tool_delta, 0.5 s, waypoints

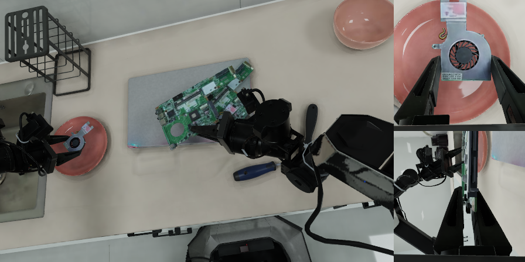R -107 586 212, -95 17 28, 16 98 -6, 5. L -450 650 216, 45 79 42, 70 -2 -71, 50. Camera 720, -17 93 34, 98 18 0

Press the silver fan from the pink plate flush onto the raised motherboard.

R500500500500500500495 L647627525476508517459
